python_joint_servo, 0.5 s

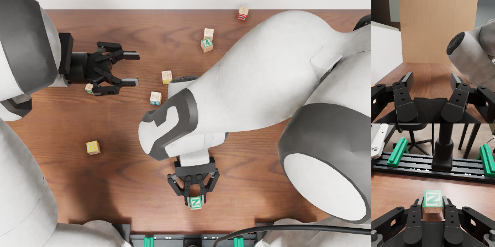R joints 31 16 13 -150 28 125 148, 121 -6 49, -71 -8 -70, -12 99 0, 27. L joints -8 23 29 -137 -75 72 116, 410 145 225, -1 -100 0, -100 1 0, 60. Camera 31 33 883, 34 -2 -94, -1 -100 1
right.servo_j([0.539, 0.286, 0.231, -2.620, 0.481, 2.183, 2.589])
right.gripper.move(0.027)
left.servo_j([-0.133, 0.403, 0.514, -2.388, -1.307, 1.264, 2.031])
left.gripper.move(0.060)

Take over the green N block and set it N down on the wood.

right.servo_j([0.406, 0.267, 0.177, -2.522, 0.505, 2.072, 2.336])
right.gripper.move(0.000)
left.servo_j([-0.155, 0.380, 0.497, -2.414, -1.334, 1.296, 2.027])
